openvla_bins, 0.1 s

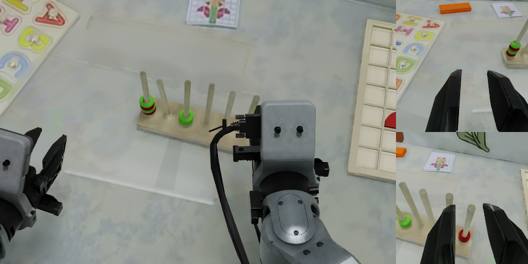R 84 -20 650, 0 -70 71, 100 -1 0, 25. L -168 9 665, 29 -67 69, 95 30 -11, 25. Camera 711, 0 -35 -94

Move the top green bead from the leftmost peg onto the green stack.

129 136 125 128 129 129 76 128 128 128 128 128 128 76
